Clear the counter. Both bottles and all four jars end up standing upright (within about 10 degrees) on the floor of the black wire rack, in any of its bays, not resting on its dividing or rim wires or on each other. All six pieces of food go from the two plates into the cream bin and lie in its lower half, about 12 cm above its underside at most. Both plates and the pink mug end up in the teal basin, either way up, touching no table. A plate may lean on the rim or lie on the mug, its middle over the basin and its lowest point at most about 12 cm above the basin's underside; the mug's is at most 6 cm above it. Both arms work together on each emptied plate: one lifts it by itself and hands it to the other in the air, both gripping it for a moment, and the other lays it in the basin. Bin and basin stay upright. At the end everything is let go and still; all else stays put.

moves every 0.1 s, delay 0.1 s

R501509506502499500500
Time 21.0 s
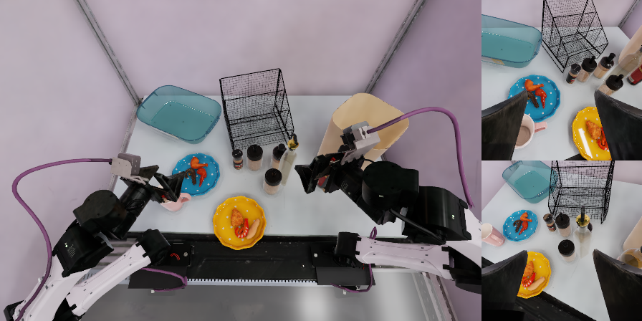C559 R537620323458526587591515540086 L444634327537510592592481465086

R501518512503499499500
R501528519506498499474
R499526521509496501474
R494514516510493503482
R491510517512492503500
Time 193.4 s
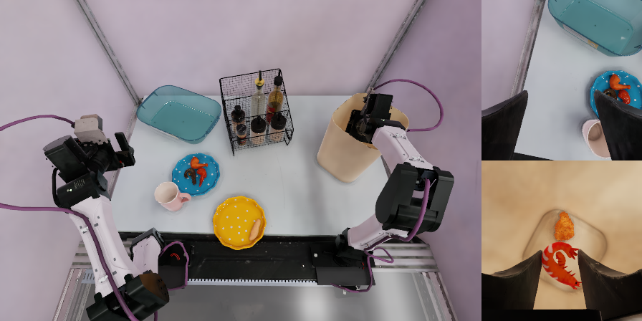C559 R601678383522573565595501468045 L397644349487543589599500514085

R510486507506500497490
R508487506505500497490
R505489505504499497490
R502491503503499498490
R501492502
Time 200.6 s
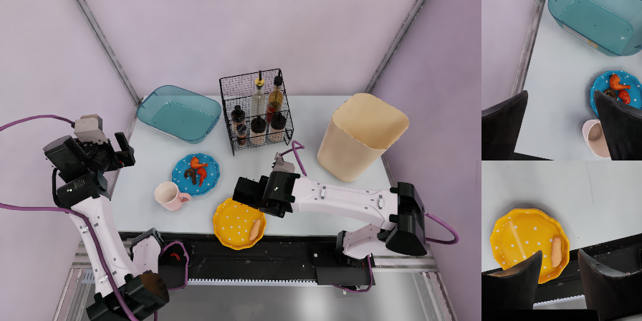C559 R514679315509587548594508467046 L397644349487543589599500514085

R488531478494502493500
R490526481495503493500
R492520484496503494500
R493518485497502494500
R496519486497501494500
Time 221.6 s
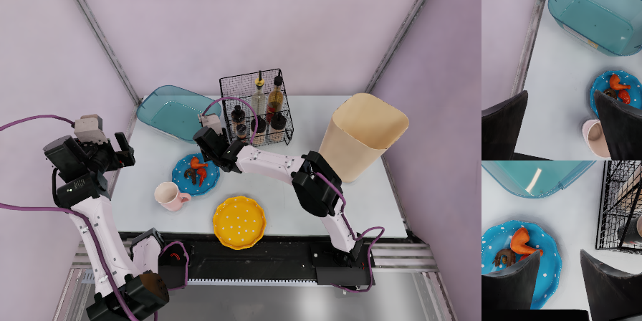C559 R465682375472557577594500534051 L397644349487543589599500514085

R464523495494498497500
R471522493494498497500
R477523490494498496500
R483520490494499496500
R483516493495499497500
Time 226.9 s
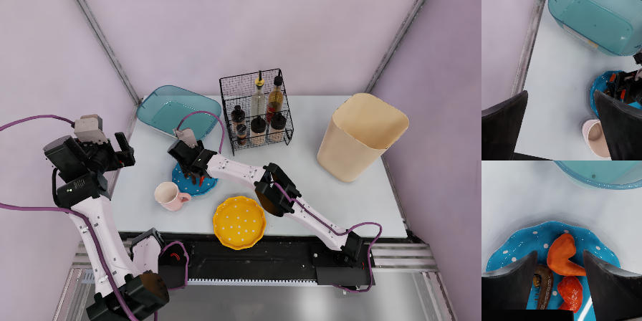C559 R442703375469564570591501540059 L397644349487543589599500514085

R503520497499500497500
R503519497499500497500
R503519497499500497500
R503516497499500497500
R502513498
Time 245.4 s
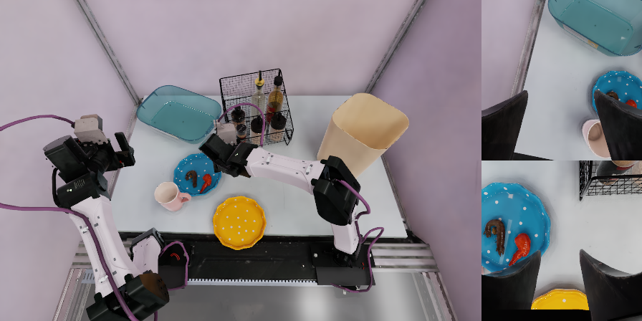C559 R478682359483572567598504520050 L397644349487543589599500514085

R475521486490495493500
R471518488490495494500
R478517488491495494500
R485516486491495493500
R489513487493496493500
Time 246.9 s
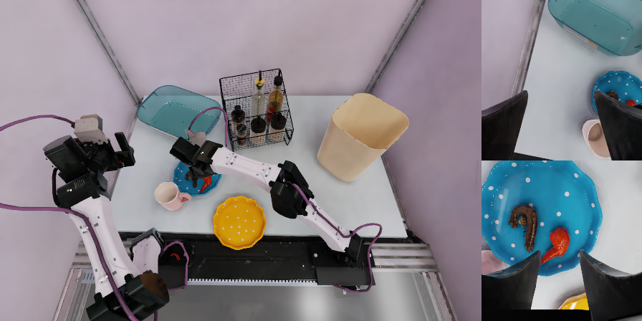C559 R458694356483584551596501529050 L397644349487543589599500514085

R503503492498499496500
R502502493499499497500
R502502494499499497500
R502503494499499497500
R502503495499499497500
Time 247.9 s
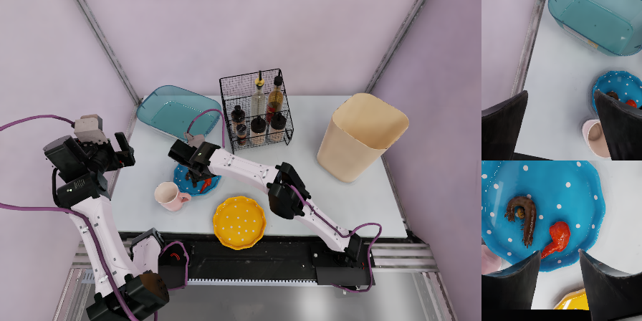C559 R458695353486586549595499531050 L397644349487543589599500514085

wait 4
R499509505
R498517508
R497520509
R497523508
R499523506
R500522506
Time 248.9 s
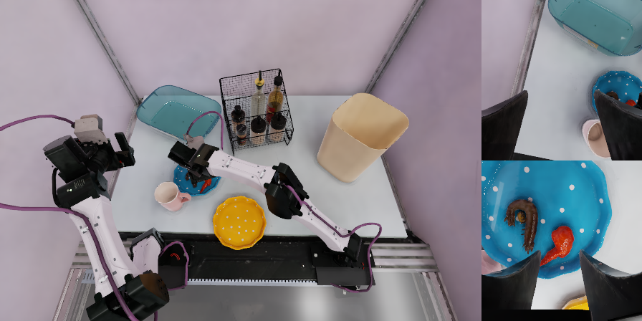C559 R457699354485586549595499531050 L397644349487543589599500514085

R501519505
R501517505
R502517505
R503518504
R504519504
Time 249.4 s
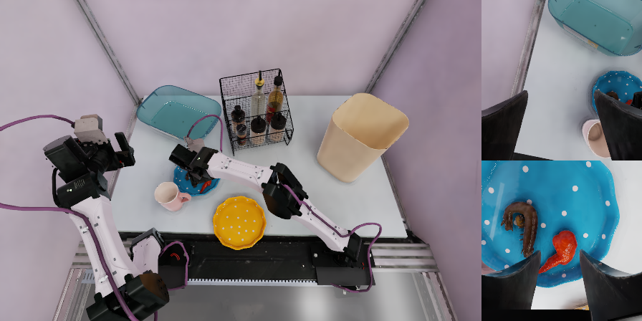C559 R456703354485586549595500531050 L397644349487543589599500514085

R504518504
R504514504
R503511504
R504509504
R504509504
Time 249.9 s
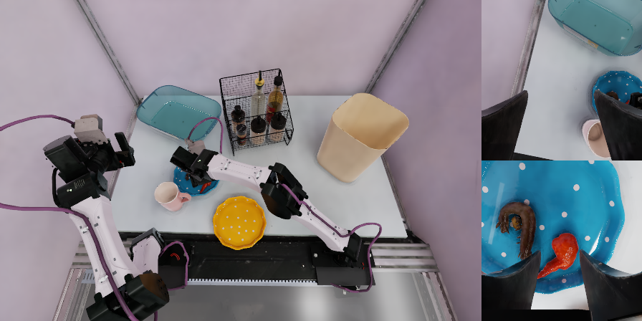C559 R456705354485586549595500531050 L397644349487543589599500514085

R505509503
R505509503
R505508503
R503504502
R502503502
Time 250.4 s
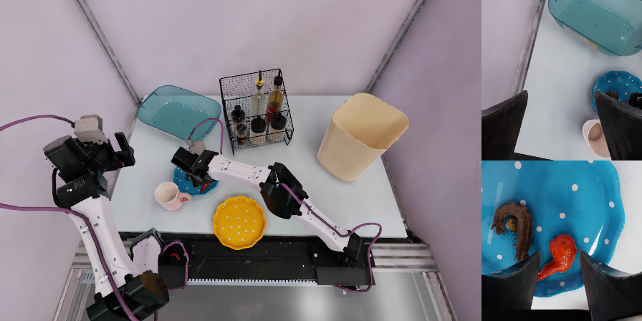C559 R456707355485586549595499531050 L397644349487543589599500514085

R502503501
R502503501500500500460
R502503501500501500460
R502503500500500500462
R502503499499500500467
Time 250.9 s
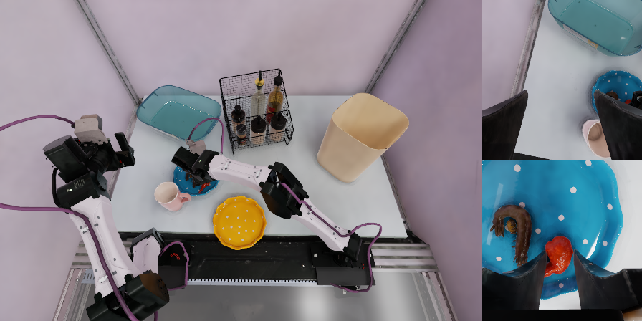C559 R456707356485585550595499531034 L397644349487543589599500514085

R502503499499500500467
R502503498499501499467
R502503498
R502503498
R502503498
R502503498
R502503498
R502503498
R502503499
R502503499
R502503499
R502503499
R502489499
R502476499
R508462500
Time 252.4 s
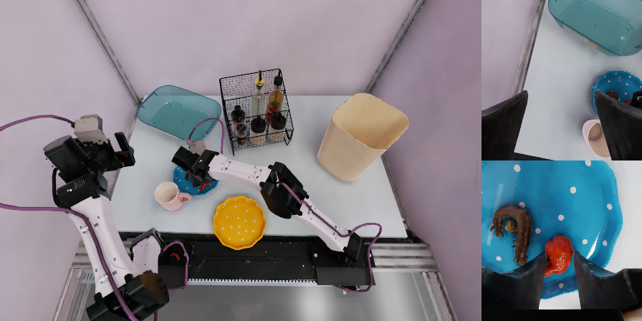C559 R457707356485586550595498531034 L397644349487543589599500514085

R513448501501500501490
R530442505503500503490
R545434508506501505490
R535434507507500508490
R528432511509499510490
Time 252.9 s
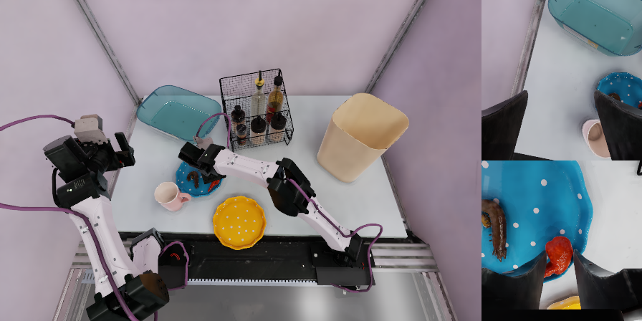C559 R469701355493588546596493528034 L397644349487543589599500514085

R518441513510498511490
R526453510509497508490
R520459506508497506490
R521453510509497508490
R521449512510497509490
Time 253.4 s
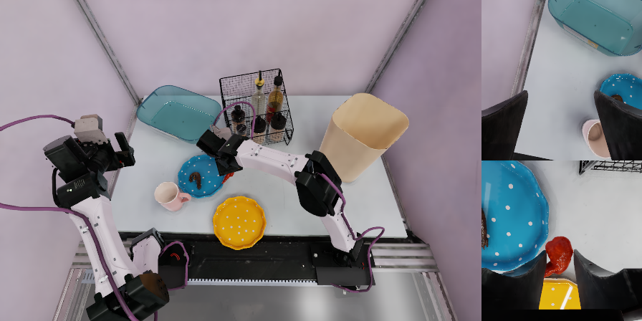C559 R482690358492586550597495525034 L397644349487543589599500514085

R528448510510497509490
R521452509509497508490
R521451510509497509490
R522454509509497508490
R530456507509497507490
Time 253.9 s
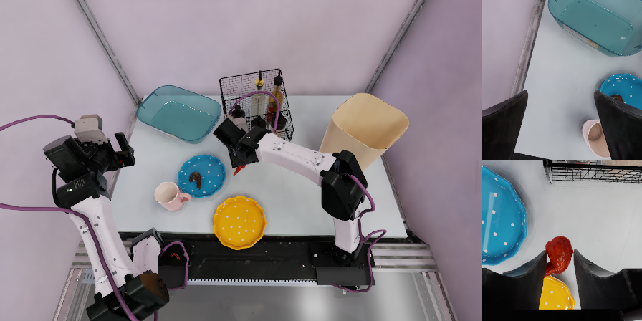C559 R494681361490584554597496524034 L397644349487543589599500514085

R524458507509497507490
R523454508510497507490
R523454508510497507490
R529455508509497506490
R524460507508498506490
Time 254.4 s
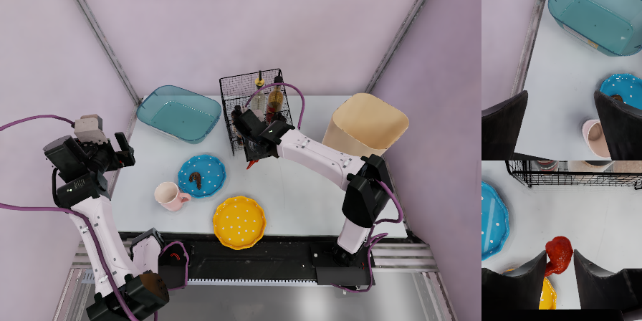C559 R507673363489581557598497522034 L397644349487543589599500514085

R533453508509499506490
R542450506510499505490
R554445506510500504490
R562439507511502503490
R561437506511503502490
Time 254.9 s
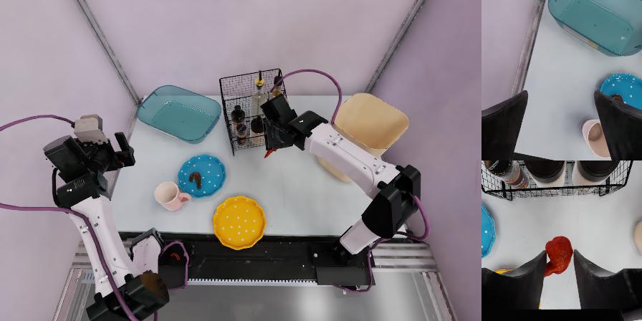C559 R524661367490577563599500515034 L397644349487543589599500514085

R557438505511503501490
R554434506511505501490
R553429506512507501490
R555428505513509501490
R557430503513511500490
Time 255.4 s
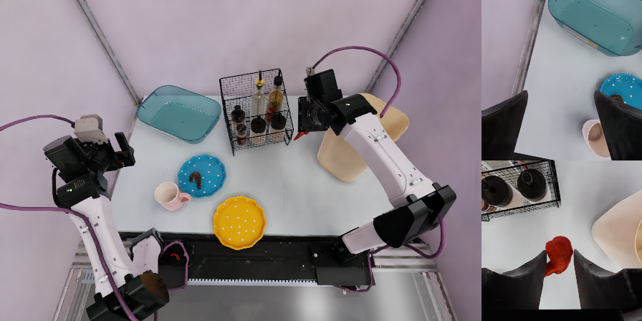C559 R549645372500572569600500501034 L397644349487543589599500514085

R553444500512510499490
R548455499512509498490
R544465499511508498490
R531469498510505498490
R532473499511504498490
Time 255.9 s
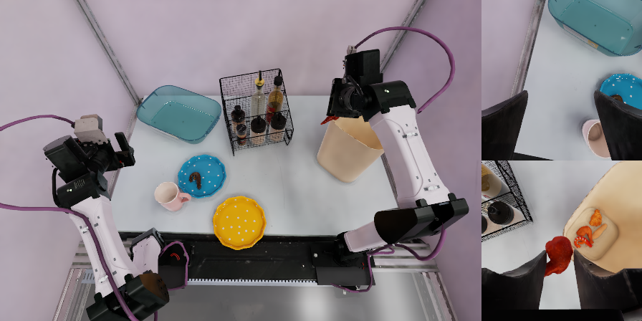C559 R570634375514568572598499482034 L397644349487543589599500514085

R532477500513503499490
R539481502514504499490
R531481503514503499490
R527485506515501498490
R525489509516500498490
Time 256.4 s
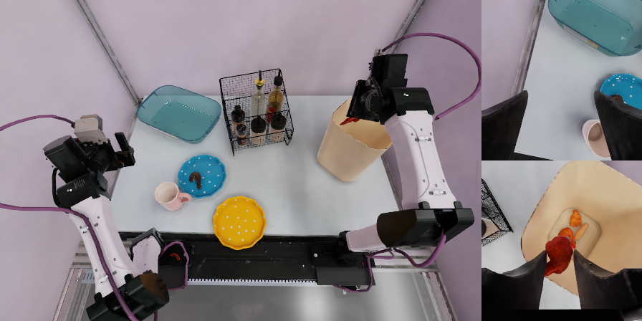C559 R586636374523567571596498470034 L397644349487543589599500514085

R530495509516501498490
R526487509515501497490
R522488514515500497490
R519492517514498497490
R517495516512498498490
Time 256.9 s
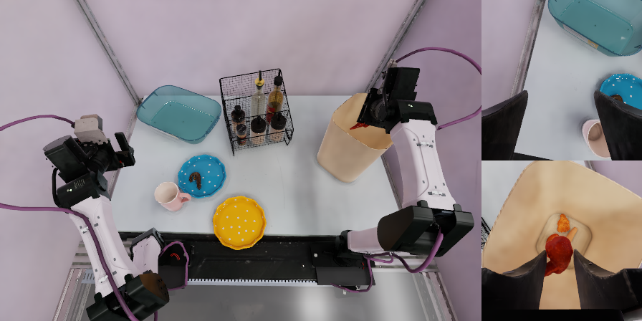C559 R597644375527565571593500464034 L397644349487543589599500514085

R516503518509498498490
R510506523507497499490
R504505523506496499490
R502514523502496500490
R502516523501496500490
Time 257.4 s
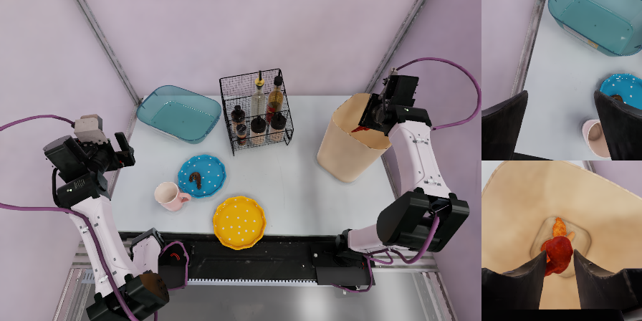C559 R602654378527567569593501462034 L397644349487543589599500514085

R502508520503496499490
R501513518503496499490
R500513516504496498490
R500506515506496498490
R500506514506496498490
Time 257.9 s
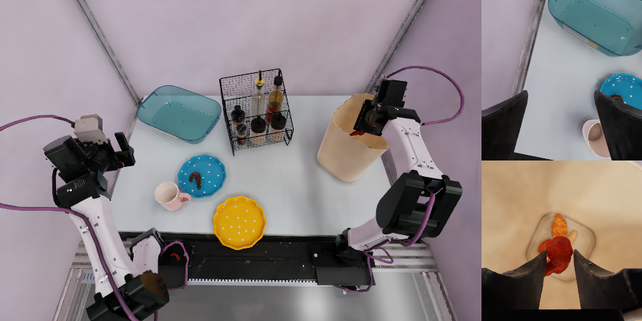C559 R603665381525573564593500463034 L397644349487543589599500514085

R500503514508495497490
R500502513508495497490
R500501513508495497490
R500493514508496497490
R500491514509496497490
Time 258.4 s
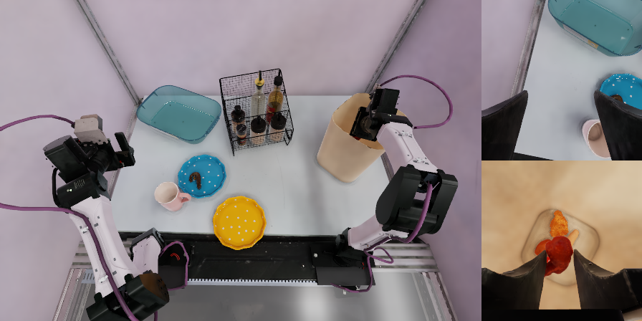C559 R603674381524574563593500464034 L397644349487543589599500514085

R500491513508496497490
R500493512508496497490
R500494511507496497490
R500495511507496497490
R500494511507496497490
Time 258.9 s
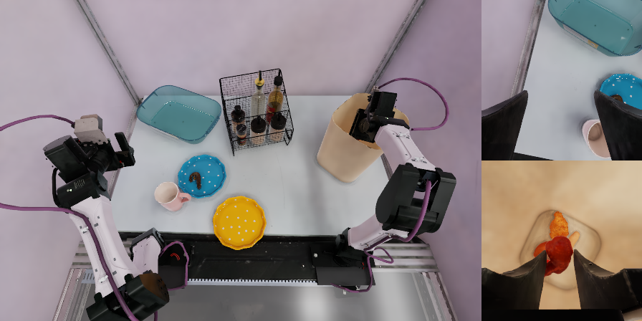C559 R603676382524573564593500465034 L397644349487543589599500514085

R499491511507496498490
R499487511508496498490
R500485512508496498490
R500485511508496497490
R500485510507496497490
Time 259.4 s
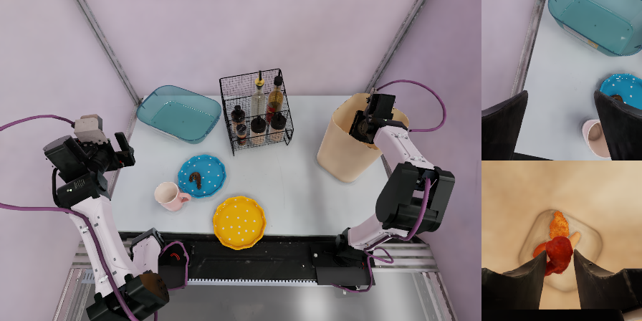C559 R603678382524573564594500465034 L397644349487543589599500514085

R499486509506497498490
R499488506505498498490
R499490504504499499490
R499492502503499499490
R499493500
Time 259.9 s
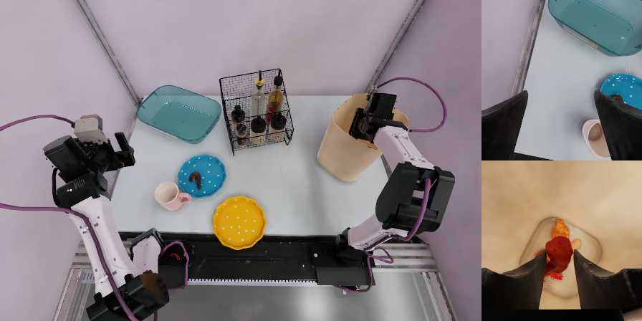C559 R603676385523570568595500468034 L397644349487543589599500514085

R499495499
R500497499
hold
R500502499
R500502499
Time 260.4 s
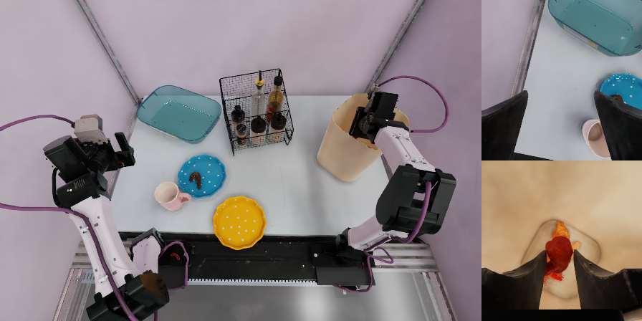C559 R603674385524568569595500468034 L397644349487543589599500514085

R500502499
R500502499
R499502499
R499502499
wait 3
R500501500500501500522
R500501499500501500522
R500501499500501500521
R501500500
hold
R500498501
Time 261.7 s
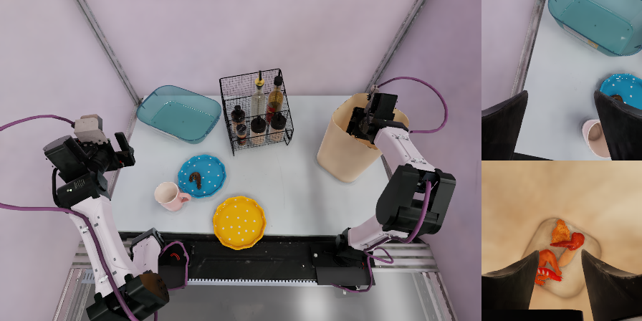C559 R603675385523569569595500468054 L397644349487543589599500514085

hold
R500485501
R501471500501502501500
R500456498502502501500
R500443498504503500500
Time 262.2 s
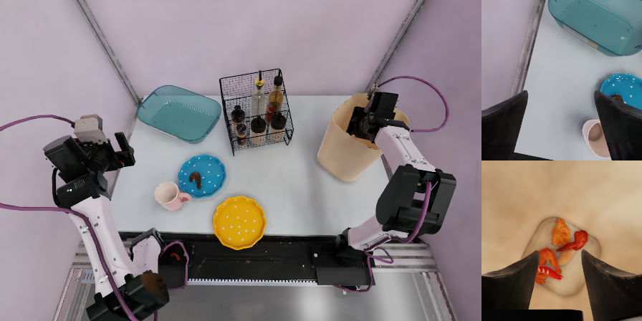C559 R603673385523569568595500468054 L397644349487543589599500514085

R498437490507503499500
R497437482508503498500
R492440475508501497500
R487441474508500496500
R476453478505498496500
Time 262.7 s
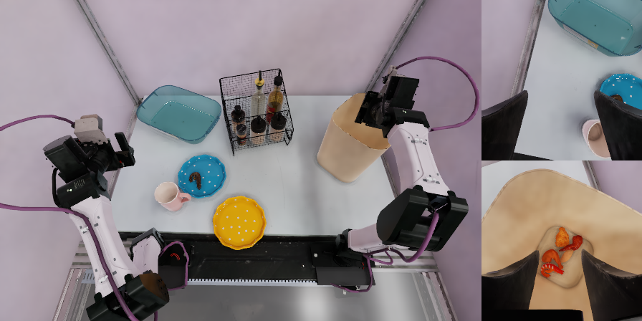C559 R602650381526560576594502467054 L397644349487543589599500514085

R466466482501496496500
R461477485497495496500
R474489489495498497500
R475493490494498497500
R473494489494498497500
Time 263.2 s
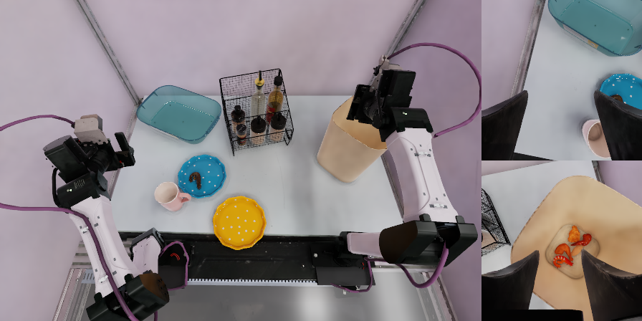C559 R589638376521556580597499475054 L397644349487543589599500514085

R463492489493496497500
R468492491495496497500
R471497492495497497500
R471505492494497497500
R463507492493495497500
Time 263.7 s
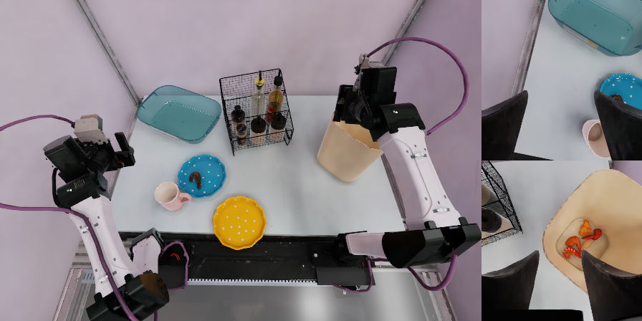C559 R575635373515559580599496484054 L397644349487543589599500514085

R469505495495496498500
R470507496496496498513
R470510497496496497513
R462513496496494497509
R469515497496495497500
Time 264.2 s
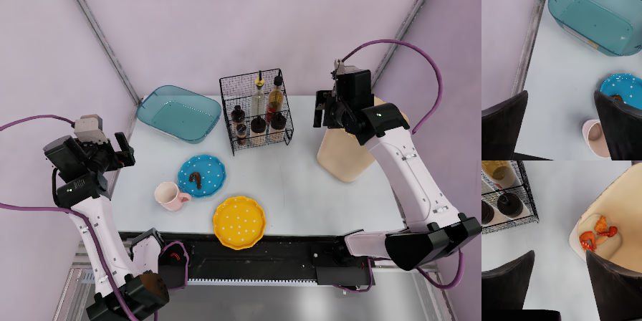C559 R560636370506561579600495496067 L397644349487543589599500514085

R470519498496495497500
R470522498496495497500
R463526498496493497500
R468522501497494498500
R468522503499494498500
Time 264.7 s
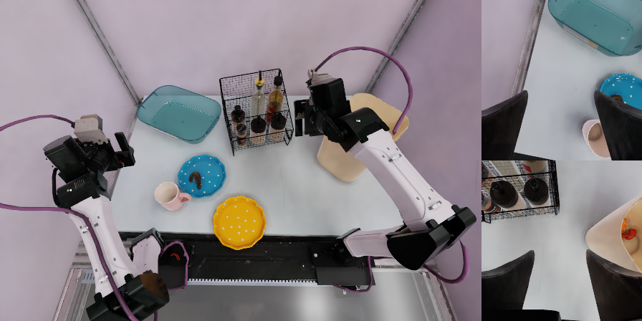C559 R545641367497563577599494509067 L397644349487543589599500514085

R467522503500494498500
R460525502500492499500
R466522503500494499500
R466522504500494499500
R465523504501493499500
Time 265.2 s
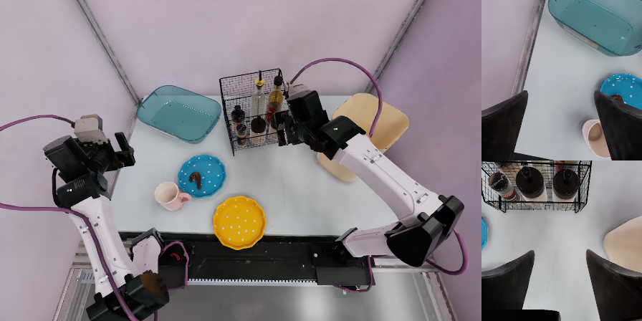C559 R532647365488564576598494521067 L397644349487543589599500514085

R459525502501491499500
R465524502501493499500
R465524502500492499500
R463523503501492499500
R457526501500490500500
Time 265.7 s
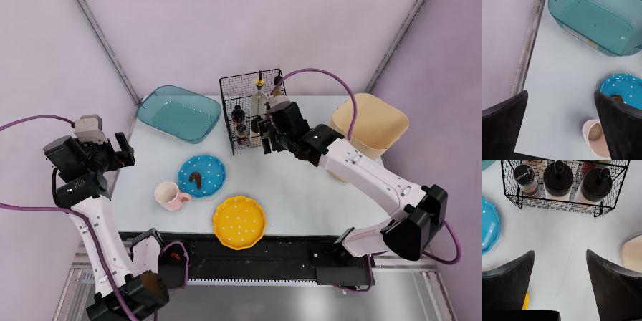C559 R520654364479563575595494531067 L397644349487543589599500514085

R463524500500491499500
R462525499499490499500
R461525499499490499500
R455527498499488499500
R461525498499489498500
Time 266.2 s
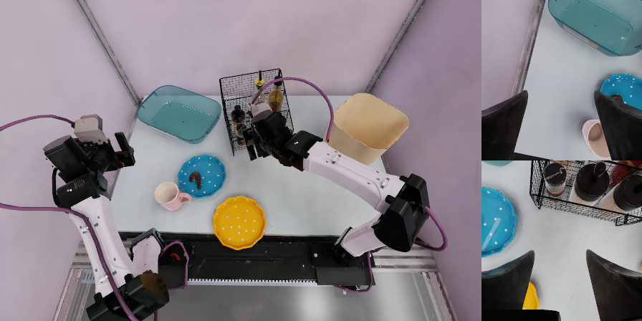C559 R506661363471563572591495541067 L397644349487543589599500514085

R461524498499489498500
R459521498499489498500
R454523498499488498500
R459517499499489499500
R457514499499489500500
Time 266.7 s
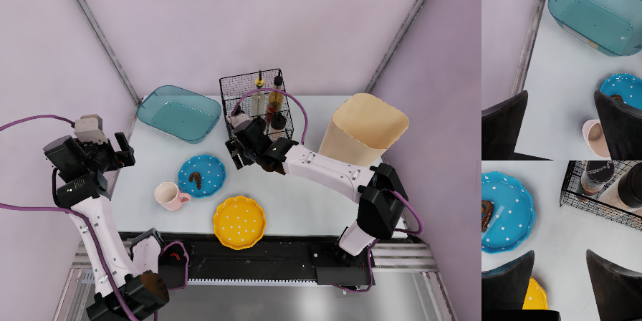C559 R492673360464567564584494553067 L397644349487543589599500514085

R456511500499489500500
R450513499499488500500
R457514498499489499500
R459518495498489498500
R458518496497489497500
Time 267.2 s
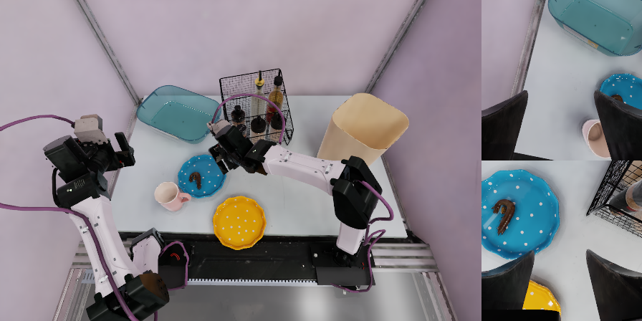C559 R480678360458569559579496561067 L397644349487543589599500514085

R452518496496488497500
R461518495496490497500
R464523491495490495500
R466525489494490493500
R461524491494489493500
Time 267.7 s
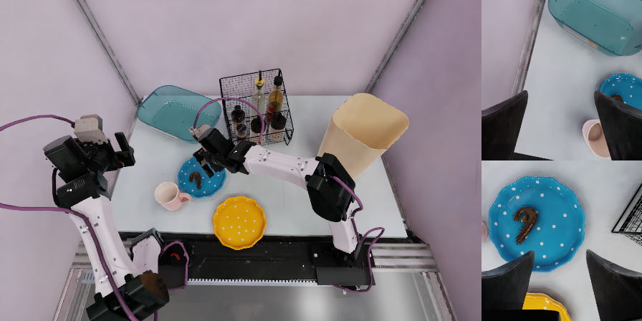C559 R465683359453571552572498569067 L397644349487543589599500514085

R468524490494490493500
R475525488494491493500
R482523489494492493500
R482519491495493494500
R483518492496493494500
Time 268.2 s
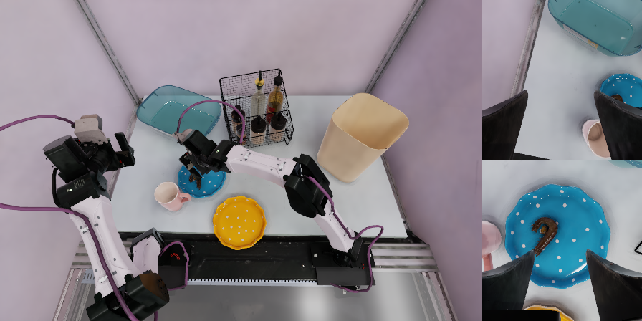C559 R453688358451575544566499575067 L397644349487543589599500514085

R487518491496493494500
R491517491496494494500
R493516491497495494500
R492515492497495495500
R491515492497495495500
